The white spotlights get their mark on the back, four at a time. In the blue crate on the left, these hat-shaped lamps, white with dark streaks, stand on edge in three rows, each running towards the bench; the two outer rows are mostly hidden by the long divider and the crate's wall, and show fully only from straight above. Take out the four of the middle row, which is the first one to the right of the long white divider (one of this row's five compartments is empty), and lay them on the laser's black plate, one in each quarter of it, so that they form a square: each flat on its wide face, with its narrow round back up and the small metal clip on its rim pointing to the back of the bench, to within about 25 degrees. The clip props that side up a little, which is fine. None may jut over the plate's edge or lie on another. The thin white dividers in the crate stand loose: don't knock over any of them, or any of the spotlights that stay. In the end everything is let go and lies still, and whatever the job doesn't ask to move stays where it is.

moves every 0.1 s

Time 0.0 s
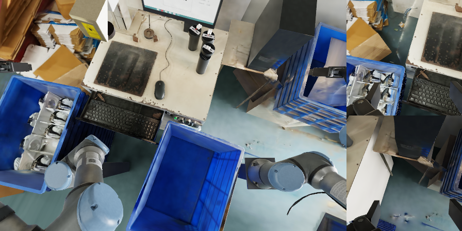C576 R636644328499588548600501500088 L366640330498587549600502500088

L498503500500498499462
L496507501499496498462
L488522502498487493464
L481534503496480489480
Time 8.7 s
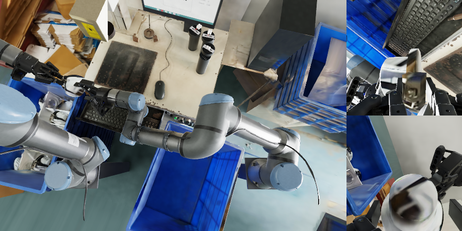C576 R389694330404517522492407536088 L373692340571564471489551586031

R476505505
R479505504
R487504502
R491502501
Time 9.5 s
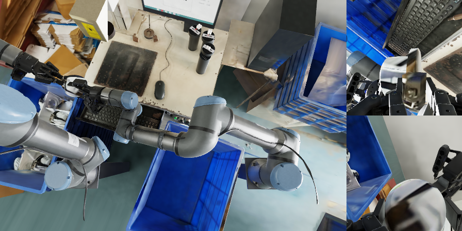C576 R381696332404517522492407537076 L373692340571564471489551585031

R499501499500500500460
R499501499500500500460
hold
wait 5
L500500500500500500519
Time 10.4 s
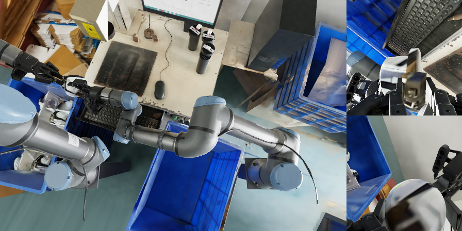C576 R381696332404517523492407537076 L373692340571564471489551586031

L500500500500500500519
L500500500500500500519
L500500500500500500512
hold
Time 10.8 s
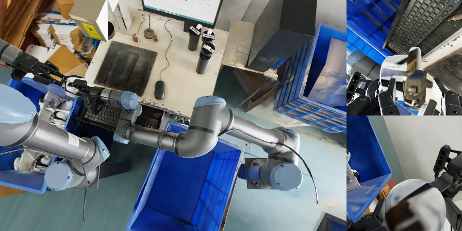C576 R381696332404517523492407537076 L373692340571564471489551585050

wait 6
L499499500
L497497501
R502500503498501500490 L489495500502502500500
R503501505497502500490 L481493499503503500500
R509506519491508503490 L468501486508508500500
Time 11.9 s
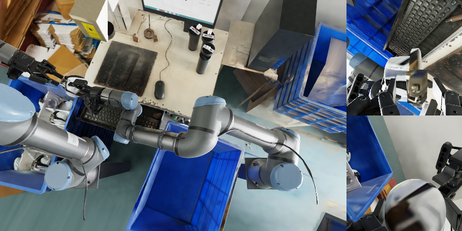C576 R381697332404518524493408539076 L368690340570565471492548587050

R514509531486513505490 L460508476512511500500
R522515548478520508490 L451522459518517501500
R525522555474523508490 L448528452521520501500
R529524562471527509490 L446534444523523501500
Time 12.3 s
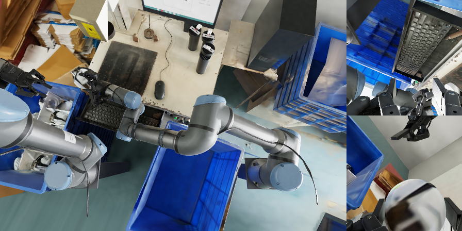C576 R388702349411518542513422561076 L351698326564572472511528595050

R529525563470527509490 L445534444523524501500
R530525563470527509490 L446534444523524501500
R530524564470527510490 L446534444522524501500
R530524563470528510490 L446534444520525501500
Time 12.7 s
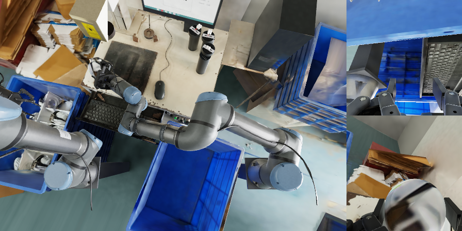C576 R399710371426528561545452575076 L332710306555580475540501592050

R529524563470527510490 L445535443519526502500
R528524561474524509490 L445535444519527503500
R526523560478522508490 L446535444519528503500
R523523557484517507490 L447535445518528503500
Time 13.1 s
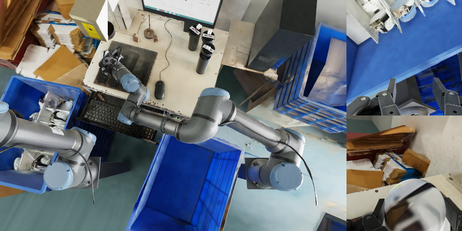C576 R408718392442541570570481569076 L312723286544587478568483571050

R520523555488514506490 L447536444517528502500
R517522548493510504490 L449541446515528502500
R514521542495508503490 L450545447514529503500
R510518529498505502490 L453549450513530504500
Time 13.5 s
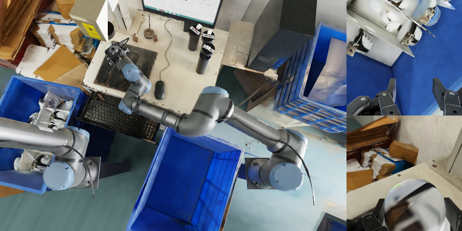C576 R414725409449545573579491561076 L294738267533592481589476538050

R507516520499503501490 L453551450513530504500
R503511509 L455553452512530504500
R503507506 L455553452511529504500
R502503503 L462555459510525503500
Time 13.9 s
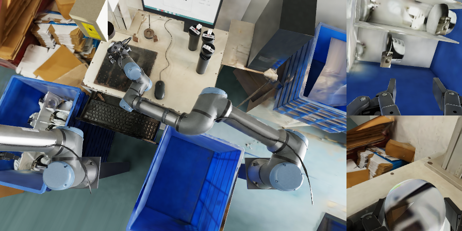C576 R415729412450545574580492559076 L277756250522596485597478499050

R502502502 L469557466508521502500
L481561480505513501500
L489563488503507501500
L497557496
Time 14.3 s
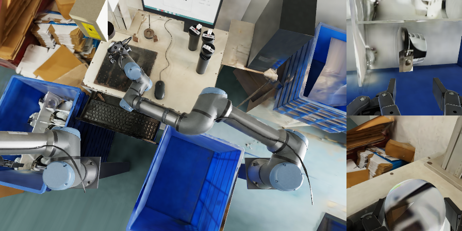C576 R415729413450545574580492559076 L270775243518598488596480483050

L499549497
L500531499
L500519499
L500506500
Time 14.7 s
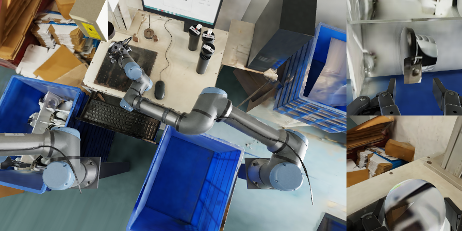C576 R415729413450545574580492559076 L270789243518598489596480482050

L500503500
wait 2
R500501500
R499502500
R499502500
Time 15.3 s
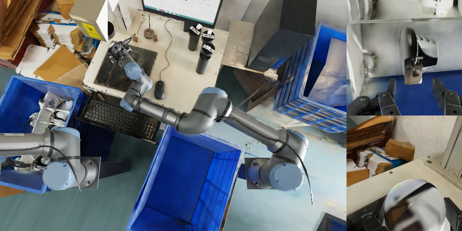C576 R415730413450545574580492559076 L270789243518598489596480482050

R499502500
R500501499
R500501500
R500501500
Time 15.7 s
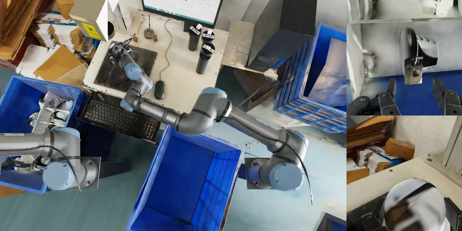C576 R415731413450545574580492559076 L270789243518598489596480482050

R499499500
hold
R499502500
R499501500
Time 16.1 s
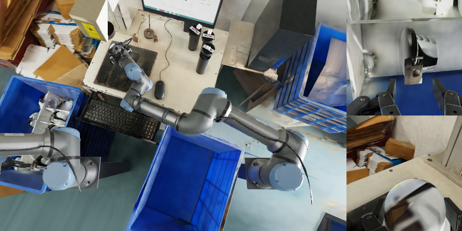C576 R415731413450545574580492559076 L270789243518598489596480482050

hold
R500501500
R500502500
hold
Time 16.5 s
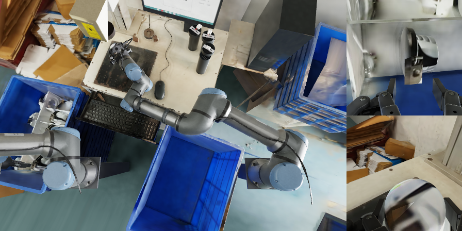C576 R415732413450545574580492559076 L270789243518598489596480482050

R500502500
R499501500
hold
R499502500
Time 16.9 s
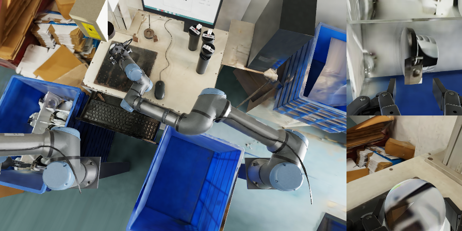C576 R415732413450545574580492559076 L270789243518598489596480482050

R500503499
R500503499
R500504499
R500500500
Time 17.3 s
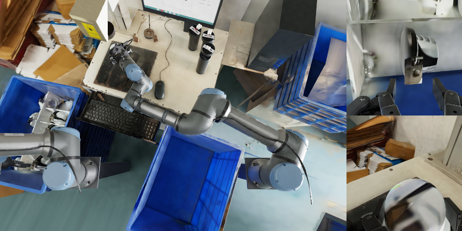C576 R415732413450544574580492559076 L270789243518598489596480482050

hold
R500499500
R500498500
R500497500
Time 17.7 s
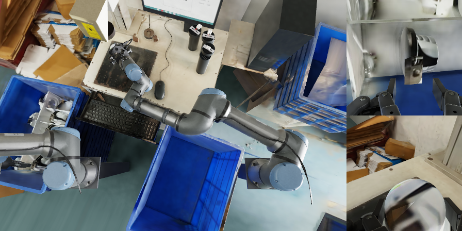C576 R415732413450545574580492559076 L270789243518598489596480482050

R500497500
R500498500
R499498500
R499498500
R499498500500500501514 L501505499
R500499500500500501512 L503511499
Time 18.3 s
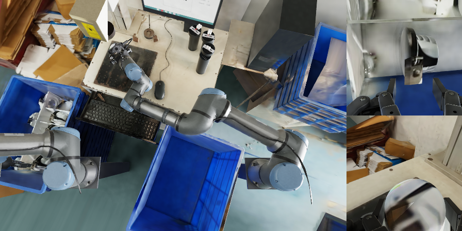C576 R415732413450545574580492559076 L270790243518598489596480482050

R500498499500500501512 L505522499500501500500
R501500499500500500508 L507529499
R504493495 L507529498500501500493
R506487491 L505523497500501500493
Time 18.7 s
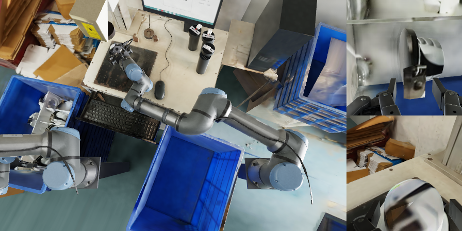C576 R416731412450545574580492559088 L273800242518598489596480482046

R510478483 L503514498500501500494
R510472479 L501508499
R508470470503497498500 L500502500499500500460
R504470464504495497500 L499500500499500500460
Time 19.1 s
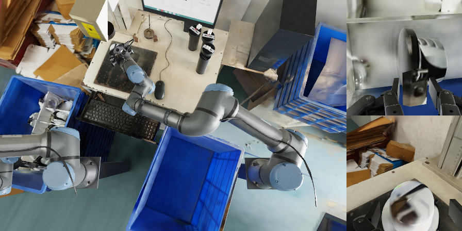C576 R419723404449544574579490560088 L273802242518598488596480481036

R495473453508490493500 L499499500500500500460
R489474447509488492500 L499499500500500500469
R482476441512485489500 L499499500500500500469
R481477439512484489500 L499498500500500500469
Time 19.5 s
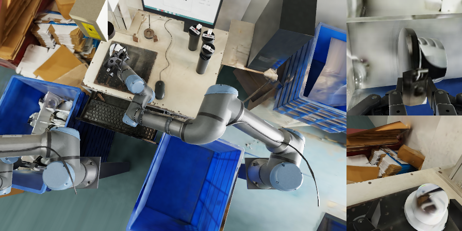C576 R415714385443542571567474570088 L273802241518598488596480481031

R481477441514482490500 L499497501
R482478443515481492500 L499495501
R483478447517480494500 L500488500
R484479450519479495500 L500482500
